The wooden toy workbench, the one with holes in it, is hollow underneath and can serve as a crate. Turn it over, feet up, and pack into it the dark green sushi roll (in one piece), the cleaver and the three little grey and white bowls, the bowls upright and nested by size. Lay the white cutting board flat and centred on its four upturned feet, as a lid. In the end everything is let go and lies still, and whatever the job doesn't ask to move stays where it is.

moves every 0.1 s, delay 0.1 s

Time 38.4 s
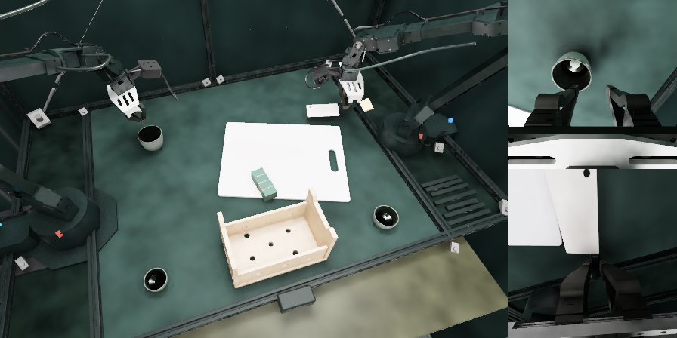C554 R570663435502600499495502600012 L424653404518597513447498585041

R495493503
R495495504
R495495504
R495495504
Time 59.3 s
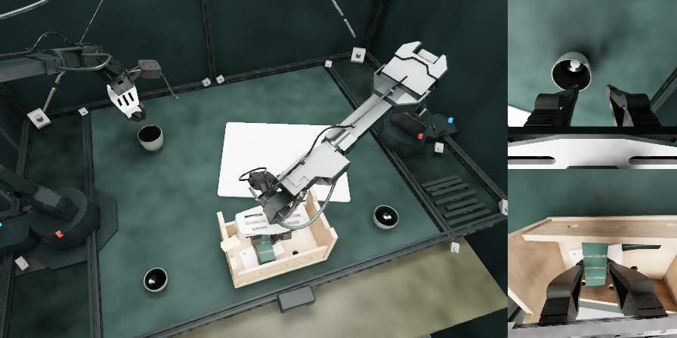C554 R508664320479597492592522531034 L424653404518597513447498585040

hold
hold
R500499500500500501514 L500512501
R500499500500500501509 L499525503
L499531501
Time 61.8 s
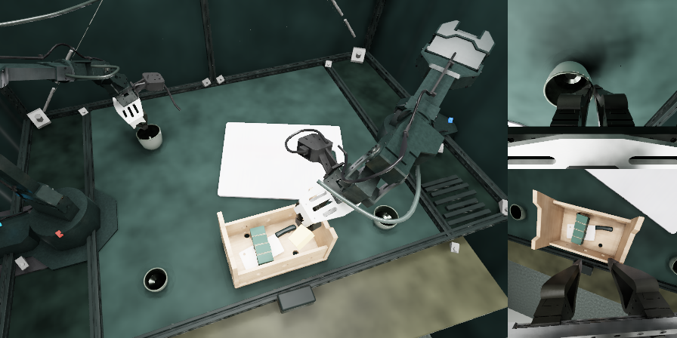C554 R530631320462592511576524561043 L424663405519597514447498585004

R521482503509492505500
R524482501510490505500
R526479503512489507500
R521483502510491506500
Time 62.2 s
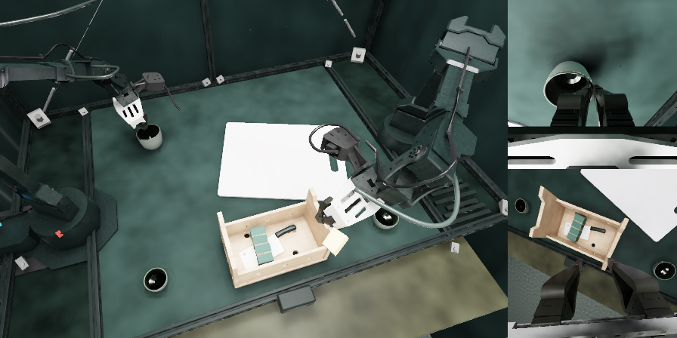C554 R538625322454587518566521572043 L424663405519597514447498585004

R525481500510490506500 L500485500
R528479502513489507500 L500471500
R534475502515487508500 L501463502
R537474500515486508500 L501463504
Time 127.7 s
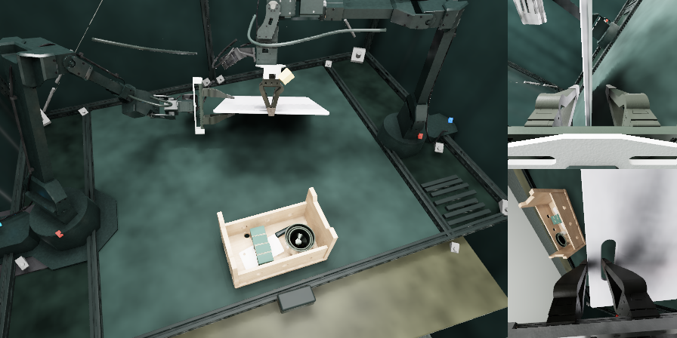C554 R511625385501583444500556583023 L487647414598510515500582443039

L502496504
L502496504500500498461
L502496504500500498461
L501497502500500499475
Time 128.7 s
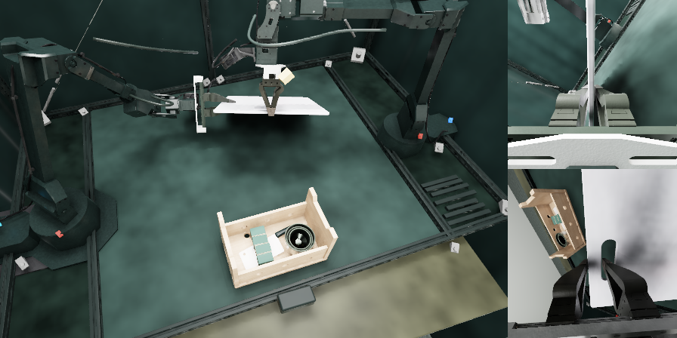C554 R511625384500582443499557582032 L488646415598509515501582443006

R501503501
R500502502
R501502501
R504489508
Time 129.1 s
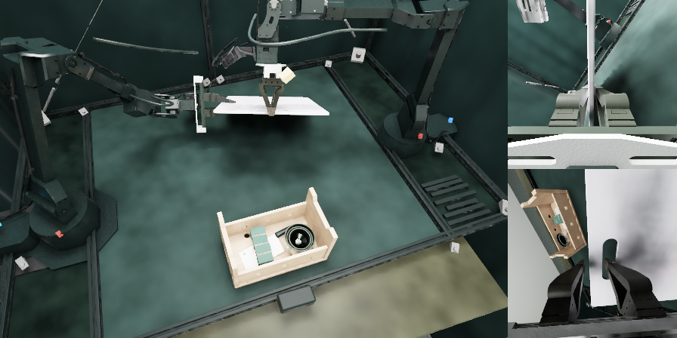C554 R511625385500582443499557582032 L488646415598509515501582443006

R508477515
R507476516
R519471515 L501484496501502499495
R532465514 L502469492502504498495
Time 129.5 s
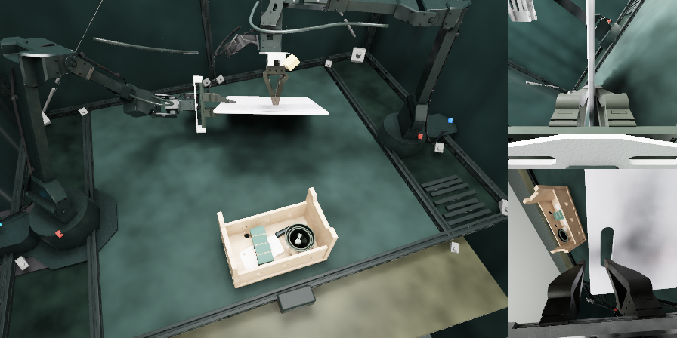C554 R514618389501582443499557582032 L488646415598509515501582443006

R535465512 L504469478505510495495
R531473511 L506475467509515493495
R518488506 L508483459510519491495
R509498502 L509487454510520490495
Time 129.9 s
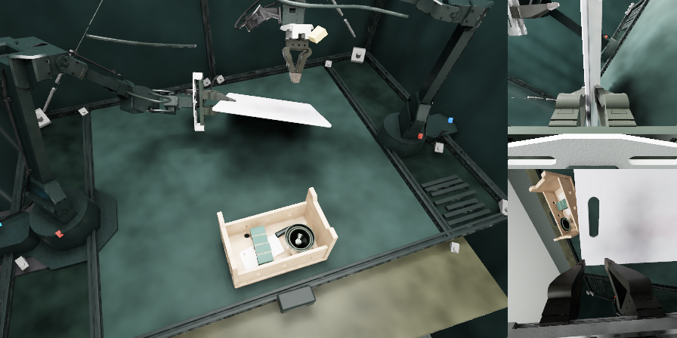C554 R525606393499583444498556583032 L489639407600504501497586448006

R502503500 L509491454509520490495
R501503500 L507494455509520491495
R500503500 L507495457509520491495
R500503500 L507494457509520490495
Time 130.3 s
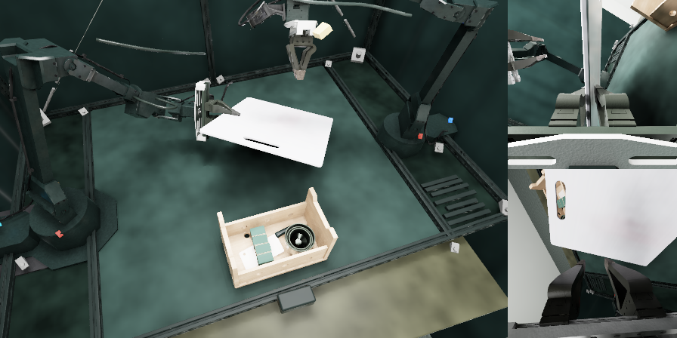C554 R525606393500583444498556583032 L493638391597496477494591459006

R500503500 L507494457508520490495
R500503501 L507494457508520491495
R500502501 L507494458509520491495
L507494458509519490495
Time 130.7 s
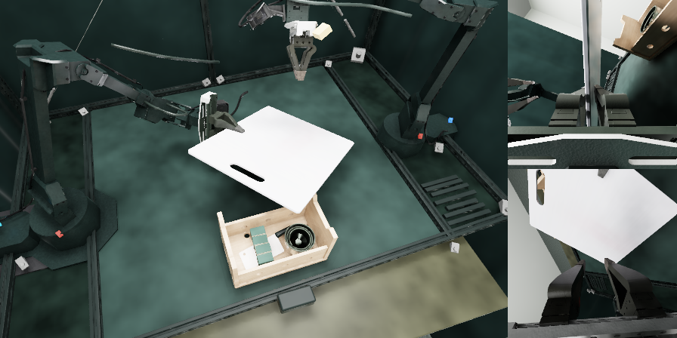C554 R526606393500583444499556583032 L496637376588491453493595470006

L506494457509519490495
R499502500 L506494458508519490495
L506495458508520490495
L506494461508519490495
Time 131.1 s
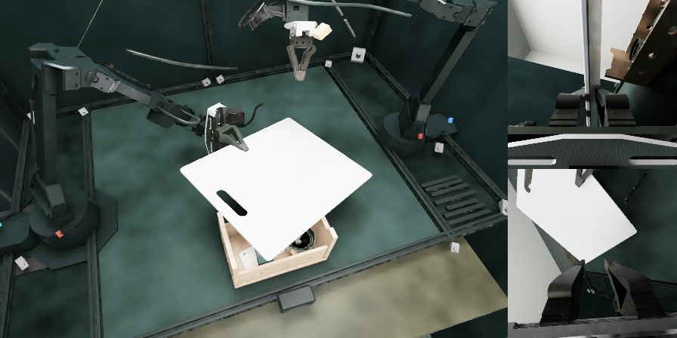C554 R525607393501583444499556583032 L499636361573489433497598481006

L504494473506513493495
L503494478505510494495
L503495482504509494495
L503495482504509493495
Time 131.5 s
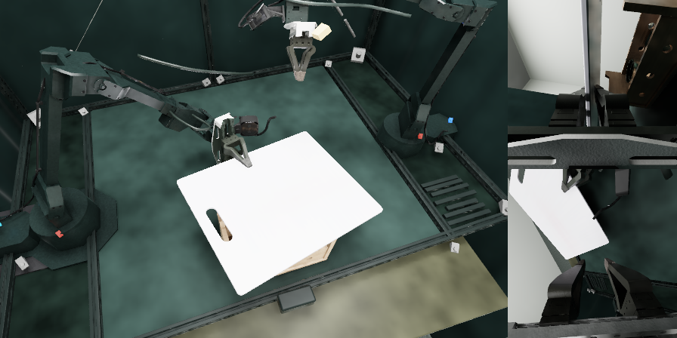C554 R525607393501583444499556583032 L501636352562491422499599488006

L503495483503508494495
L502495487502506495495
L501495490502504496495
L501495492502503496495
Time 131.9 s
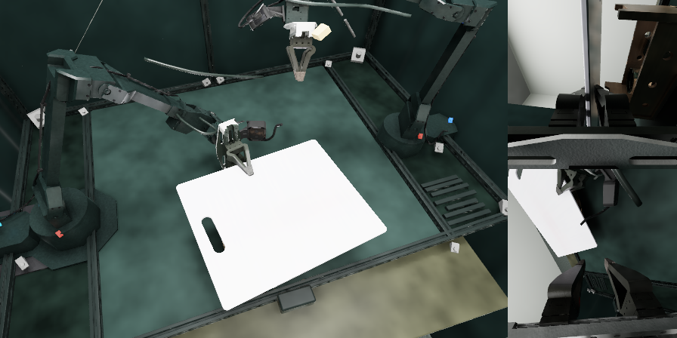C554 R525607393501583444499556583032 L502636346554491417502600491006

L502495492502504496495
L502495492502504495495
L502495490502504495495
L501495493501503496495
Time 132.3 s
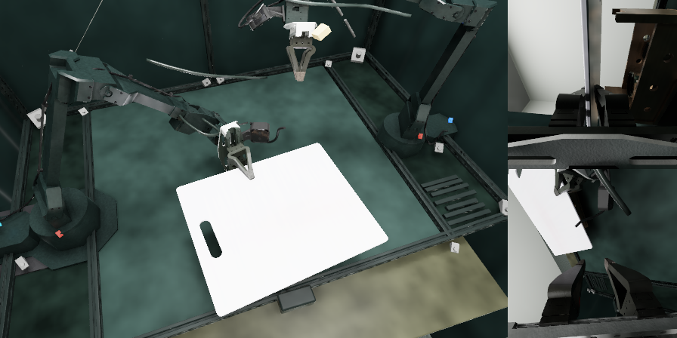C554 R525607393501583444499556583032 L502636343550492414503600493006

L501495497500501497495
L501495499
L500496500
L500496501
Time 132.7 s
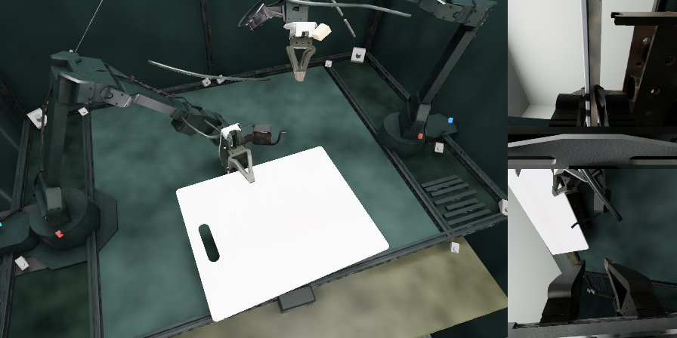C554 R525607393501583444499556583032 L502636343549492413504600493006

L500496501
L501496500
L501497500
L500498500
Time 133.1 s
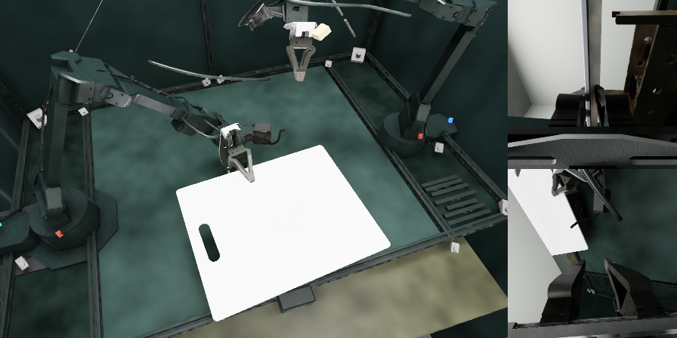C554 R525607393501583444499556583032 L502635343549491413505600493006

hold
hold
hold
L501504500500504500495
L502509500500506499495
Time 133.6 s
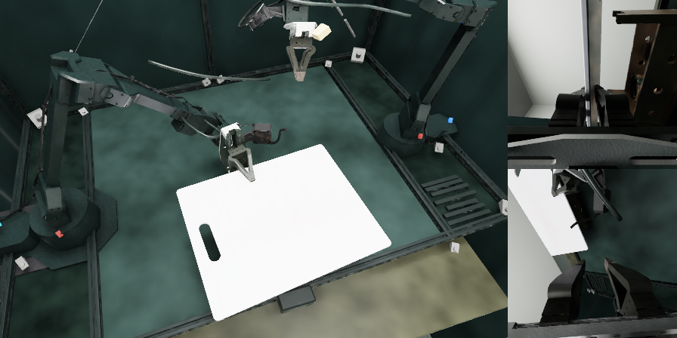C554 R525607393501583444499556583032 L502635343549491413506600493006

L503513500500507500495
L502513499500506500495
L501512498500504501495
L501511499
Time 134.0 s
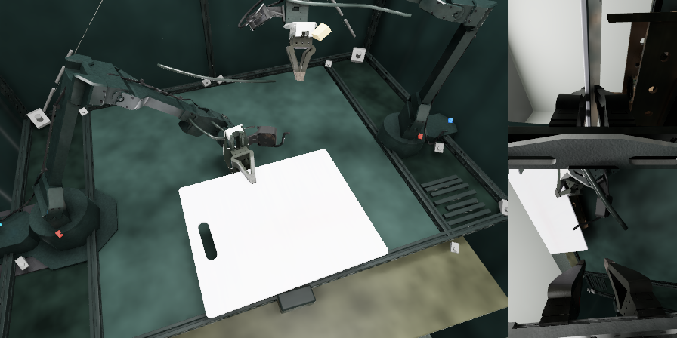C554 R525607393501583444499556583032 L503639343543490410506599492006

L501511499
L500511499500502500495
L500509499
L500506499
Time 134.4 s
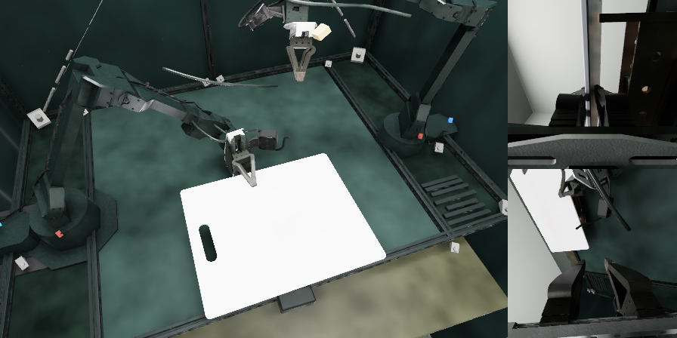C554 R525607393501583444499556583032 L503641343542490410507599492006

L500503499
L500503499
L500503499
L500503499
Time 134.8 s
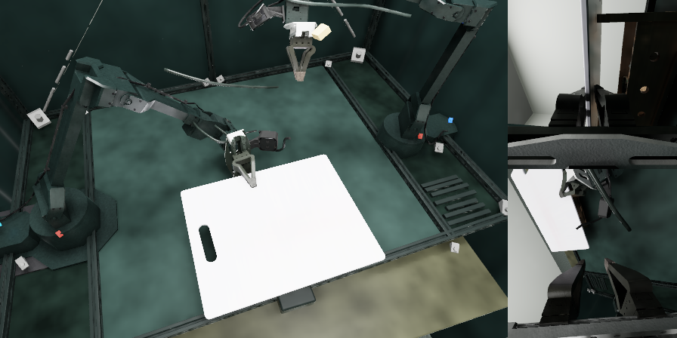C554 R525607393501583444499556583032 L503642343542490410506599492006

L500502499
L500502499
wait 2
L500501500500500501523
L500501500500500501523
L500501500500500501517
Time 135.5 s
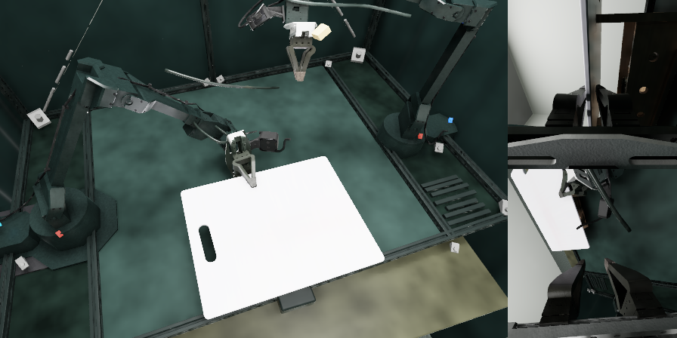C554 R525607393501583444499556583032 L503642343541490410506599492027

hold
hold
hold
hold
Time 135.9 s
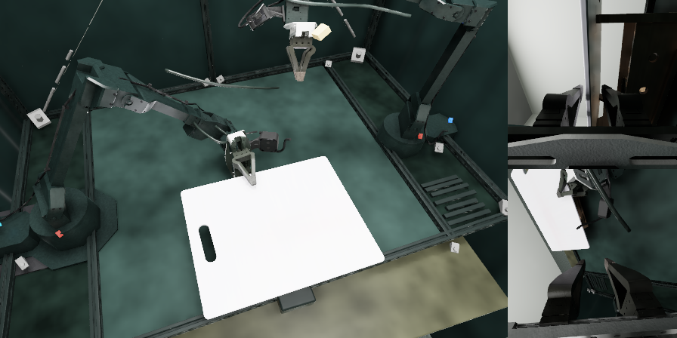C554 R525607393501583444499556583032 L503642343541490410506599492028

L495501513
L489501525
L485499537
L483498543
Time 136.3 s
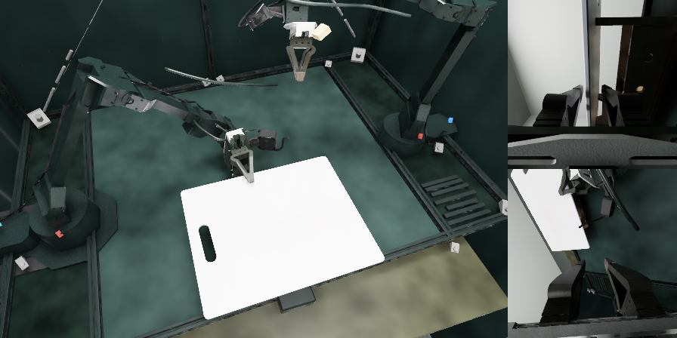C554 R525607393501583444499556583032 L500642348541490409505600492028

L488499530
L489485525
L489471525
L489466523
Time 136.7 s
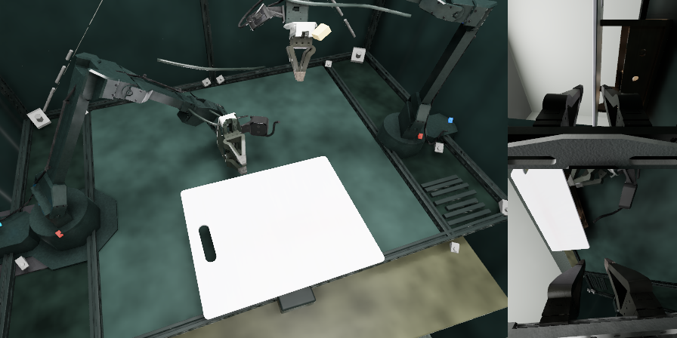C554 R525607393501583444499556583032 L496639358541490409503599490028

L490466522502499497500
L494477513502499497500
L497486506
L499491502
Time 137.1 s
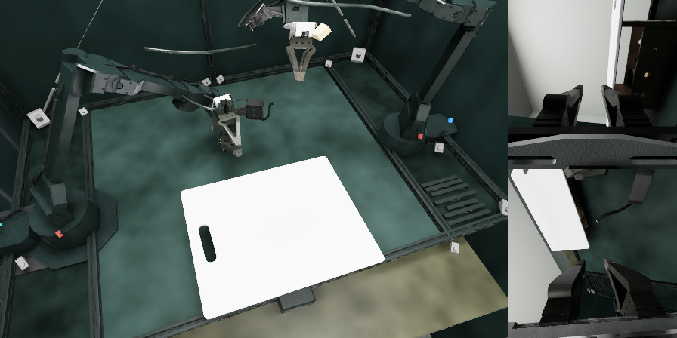C554 R525607393501583444499556583032 L494633363541490410505599491028

L499492502
L499492502
L498493502
L499495502
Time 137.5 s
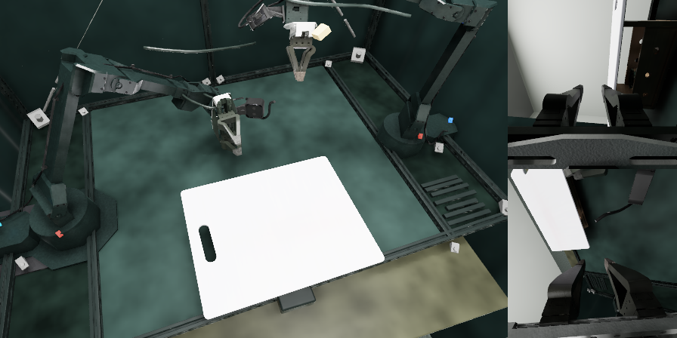C554 R525607393501583444499556583032 L494632363541490409505600492028

L499497502
L499498501
hold
hold
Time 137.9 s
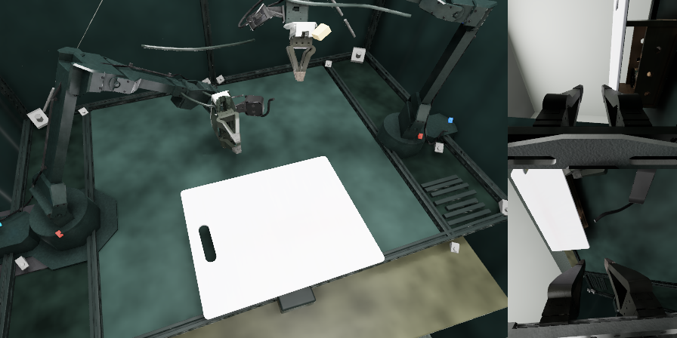C554 R525607393501583444499556583032 L494631364541490410506600492028

hold
hold
hold
hold
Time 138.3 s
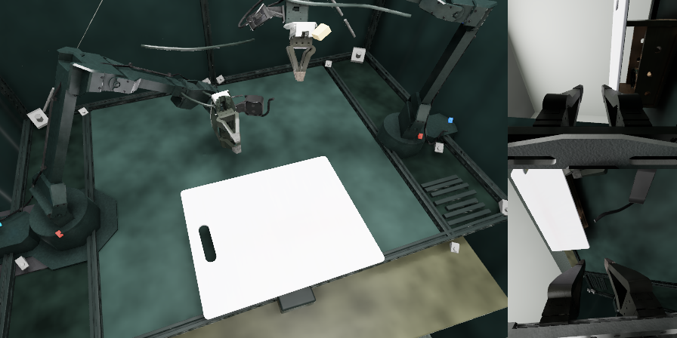C554 R525607393501583444499556583032 L494631364542490410506600492028

hold
hold
hold
hold
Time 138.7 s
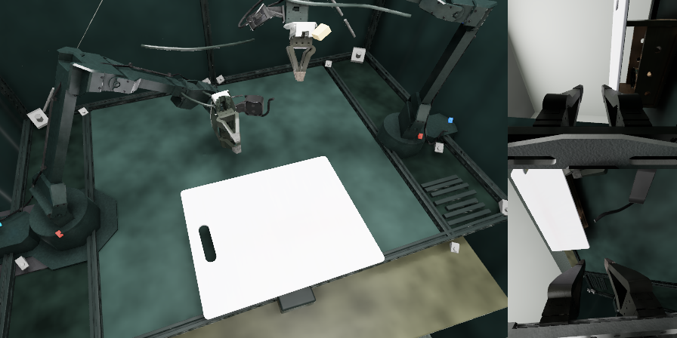C554 R525607393501583444499556583032 L494631364542490410506600492028

hold
hold
hold
hold
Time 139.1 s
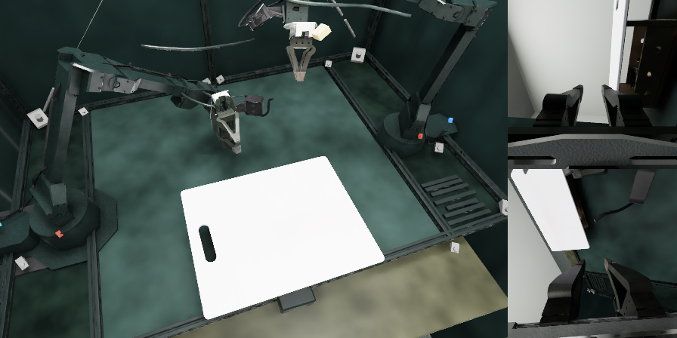C554 R525607393501583444499556583032 L494631364542490410506600492028

done
